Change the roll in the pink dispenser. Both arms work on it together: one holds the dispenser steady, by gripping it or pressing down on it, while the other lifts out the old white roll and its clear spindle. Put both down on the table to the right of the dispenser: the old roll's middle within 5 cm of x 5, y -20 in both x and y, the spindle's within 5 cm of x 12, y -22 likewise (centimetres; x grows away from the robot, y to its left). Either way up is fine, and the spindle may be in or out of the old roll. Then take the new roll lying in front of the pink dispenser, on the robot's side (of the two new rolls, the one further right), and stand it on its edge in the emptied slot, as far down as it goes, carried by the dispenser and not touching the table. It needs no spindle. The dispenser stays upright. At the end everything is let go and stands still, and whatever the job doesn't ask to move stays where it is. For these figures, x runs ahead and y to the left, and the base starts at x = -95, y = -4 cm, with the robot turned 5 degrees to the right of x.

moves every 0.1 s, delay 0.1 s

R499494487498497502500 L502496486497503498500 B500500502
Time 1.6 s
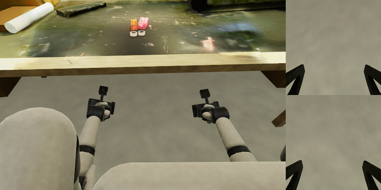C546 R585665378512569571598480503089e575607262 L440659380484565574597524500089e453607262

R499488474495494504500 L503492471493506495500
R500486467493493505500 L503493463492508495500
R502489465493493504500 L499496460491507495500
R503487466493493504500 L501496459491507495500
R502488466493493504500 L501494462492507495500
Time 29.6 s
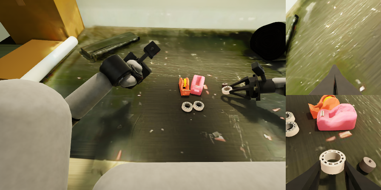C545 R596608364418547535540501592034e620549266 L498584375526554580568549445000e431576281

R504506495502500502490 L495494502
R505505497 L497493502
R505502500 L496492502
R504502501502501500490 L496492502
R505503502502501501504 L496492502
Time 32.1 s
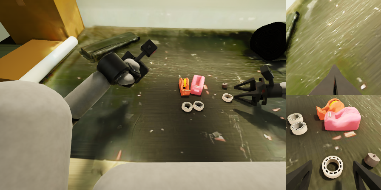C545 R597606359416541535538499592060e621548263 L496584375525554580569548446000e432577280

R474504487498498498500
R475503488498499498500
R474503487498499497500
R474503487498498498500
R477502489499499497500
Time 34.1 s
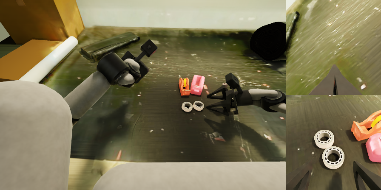C545 R565608347418550528533500595061e622536259 L496584375525554580569548446000e432577280

hold
hold
hold
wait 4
R495506502
R491511504
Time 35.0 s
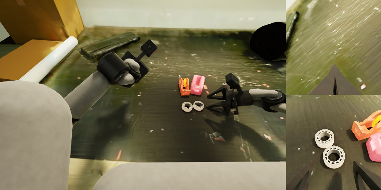C545 R565609347418551528533500594061e622536259 L496584375525554580569548446000e432577280

R489511505
R492507504
R496505505
R497505505
R496506504
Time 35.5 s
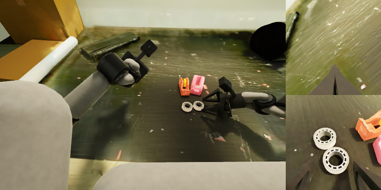C545 R561613347418551527532501595061e622542260 L496584375525554580569548446000e432577280

R498504503
R498504503
R498505504
R497506504
R498503503
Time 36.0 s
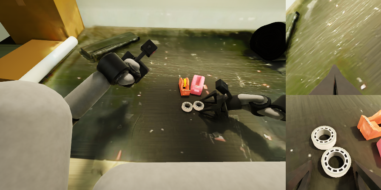C545 R560616348418551527532501595061e622545260 L496584375525554580569548446000e432577280

R500500503
R500499502
R500499502
R500499502
R501500502
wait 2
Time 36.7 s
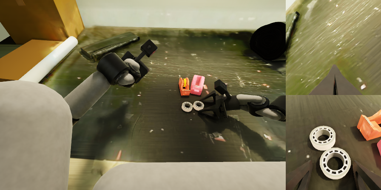C545 R559617348418550527532501595061e621546261 L496584375525554580569548446000e432577280

hold
hold
R500498500501500500471
R500497500500500500471
R500490499500500500482
R499481499500500500490
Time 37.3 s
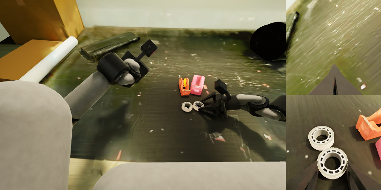C545 R559617349418550528533500594041e621545261 L496584375525554580569548446000e432577280

R500473499498500494490
R502468500496500487490
R502464501495499483490
R501464501495499482490
R502472509496501482490
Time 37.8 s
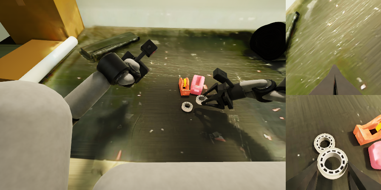C545 R560605348429566524533501594041e622534261 L496584375525554580569548446000e432577280

R502479515497503482490
R500488521498504483490
R495492522498504485490
R495492526499504485490
R497491527499504484490
